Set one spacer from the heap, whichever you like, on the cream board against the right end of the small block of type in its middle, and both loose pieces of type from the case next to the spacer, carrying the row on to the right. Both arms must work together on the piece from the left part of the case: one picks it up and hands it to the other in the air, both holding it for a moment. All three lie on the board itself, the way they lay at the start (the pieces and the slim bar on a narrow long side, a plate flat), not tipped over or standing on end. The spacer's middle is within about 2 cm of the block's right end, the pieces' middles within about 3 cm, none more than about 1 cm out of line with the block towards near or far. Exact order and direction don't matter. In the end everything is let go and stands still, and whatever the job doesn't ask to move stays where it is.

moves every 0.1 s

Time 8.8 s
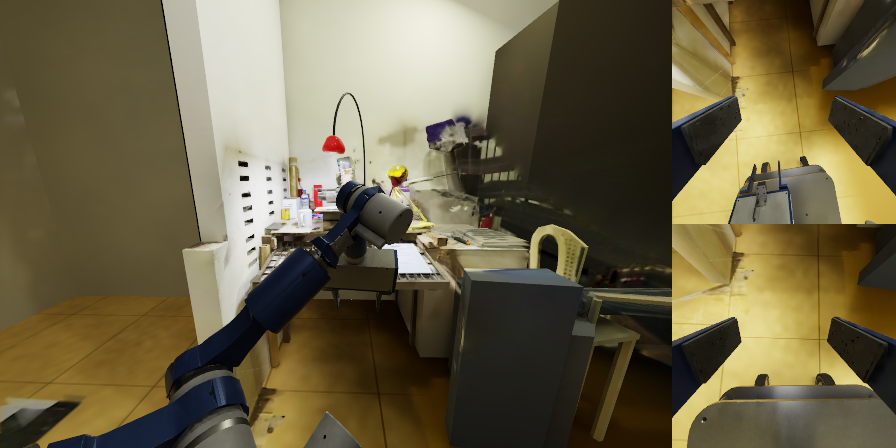C513 R488651330501586552600500499086e548618275 L511577372508587549599500484086e464555299 E500513

R500484500 L500484500
R500484500 L500485500
R500485500 L500485500
R500485500 L500484500
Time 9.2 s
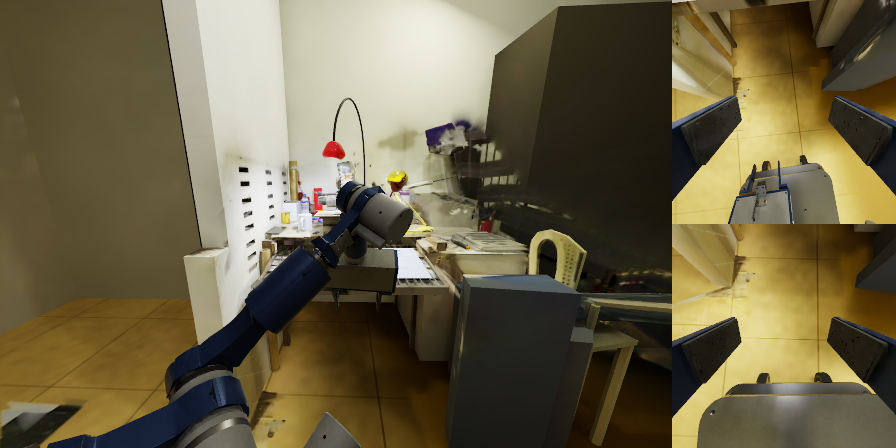C514 R488652330500586552600500500086e549620276 L511578373507587549599500485086e464556299 E500513

R500485500 L500484500
R500488500 L500488500e498491502
R500488500 L500488500e498489502
R500487500 L500487500
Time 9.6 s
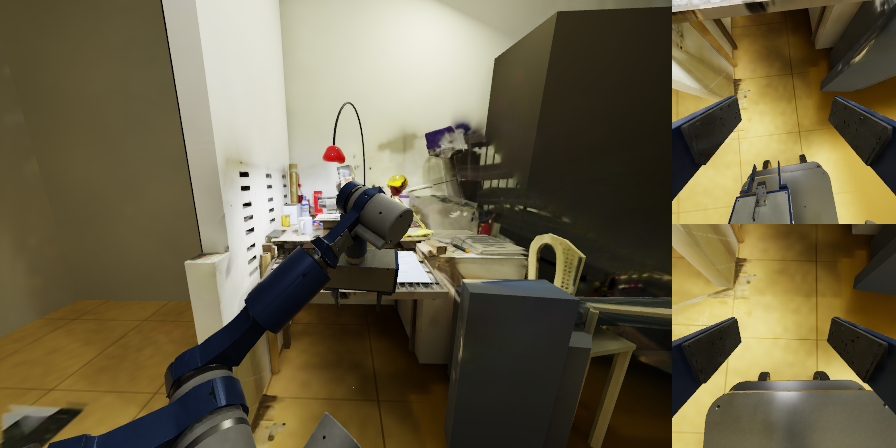C513 R489653329501586552600500499086e549620274 L513579371508587549599500484086e465557298 E500513

R500484500 L499484500
R500485500 L500485500
R500484500 L500485500
R500484500 L500484500
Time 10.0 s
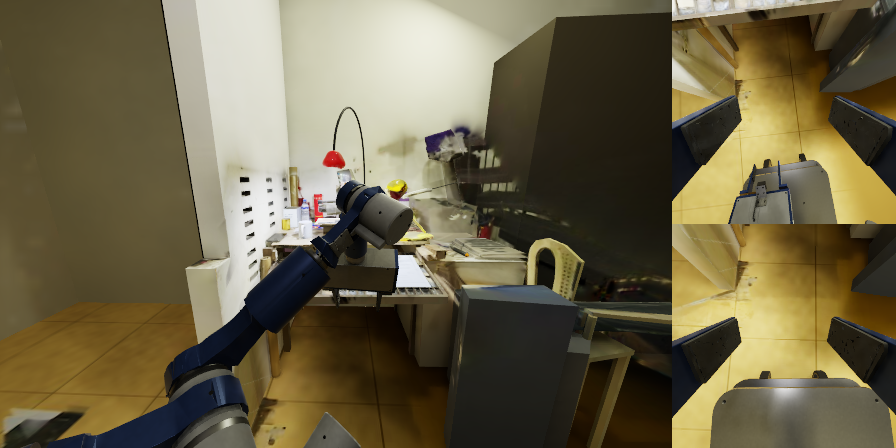C513 R491657328500586552600500499086e551624273 L515583370508587549599500484086e467561297 E500513

R500485500 L500484500
R500488500 L500488500
R500488500 L500488500
R500487500 L500487500
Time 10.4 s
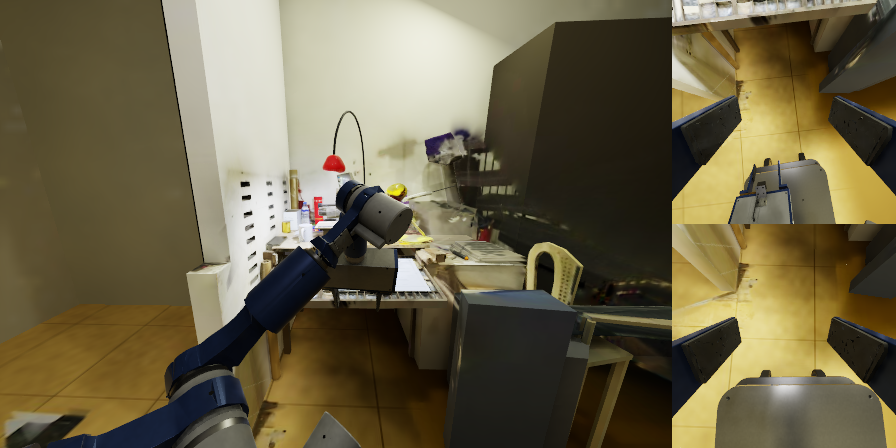C513 R489652330500586552600500499086e550619275 L513578372508587549599500485086e465556299 E500513

R500484500 L500484500
R500484500 L500485500
R500484500 L500485500
R500485500 L500485500
